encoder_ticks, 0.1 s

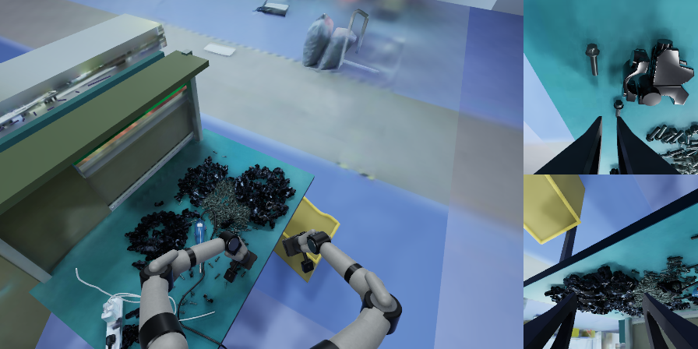R joints -67 44 -74 -88 -96 -39 -7, 518 -137 148, 43 26 -87, -50 87 1, 58. L joints -57 25 -72 -79 -87 -50 -27, 468 45 45, 22 -13 -97, 48 88 -1, 13. Camera -50 -31 1209, 66 4 -75, 9 -100 3
1280,2550,1210,1047,952,1604,1974,58,1395,2333,1234,1153,1053,1478,1741,13

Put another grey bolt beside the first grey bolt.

1280,2550,1210,1047,952,1604,1974,59,1391,2312,1245,1182,1039,1464,1754,12
